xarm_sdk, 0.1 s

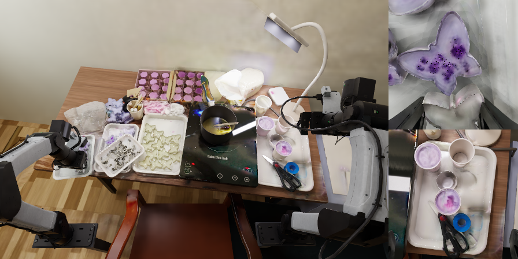R 278 -445 301, 47 -1 -88, -2 -100 0, 98. L 261 406 24, 9 -2 -100, -11 -99 1, 46. Camera -119 -38 916, 53 -3 -85, -1 -100 3
right.set_servo_cartesian([278.4, -445.5, 301.3, -179.8, -28.2, -1.0])
right.set_gripper_position(850)
left.set_servo_cartesian([260.7, 405.6, 24.1, 179.2, -5.3, -6.2])
left.set_gripper_position(398)

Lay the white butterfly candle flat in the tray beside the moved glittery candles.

right.set_servo_cartesian([278.4, -445.3, 301.4, -179.8, -28.3, -1.0])
left.set_servo_cartesian([262.6, 405.4, 25.3, 179.2, -5.7, -6.1])
left.set_gripper_position(512)
